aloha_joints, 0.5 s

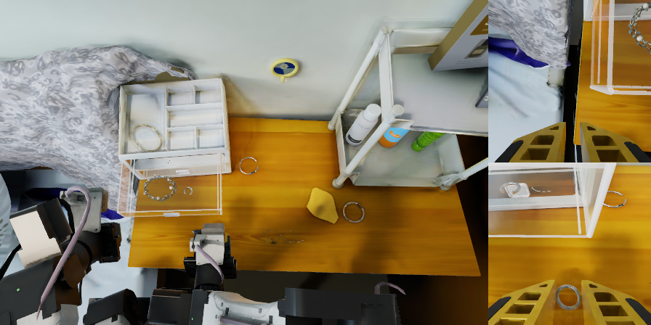R joints 85 106 51 -28 60 81, 166 62 58, 86 0 -51, 0 -100 1, 19. L joints 21 41 35 -59 8 16, 168 271 123, 45 2 -89, 6 -100 1, 10. Camera 65 -4 776, 35 0 -94, -1 -100 0
[0.365, 0.710, 0.612, -1.034, 0.144, 0.272, 0.10, 1.488, 1.857, 0.894, -0.481, 1.040, 1.415, 0.20]

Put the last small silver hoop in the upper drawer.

[0.365, 0.710, 0.612, -1.034, 0.144, 0.272, 0.10, 1.463, 1.714, 1.025, -0.737, 0.925, 1.380, 0.18]
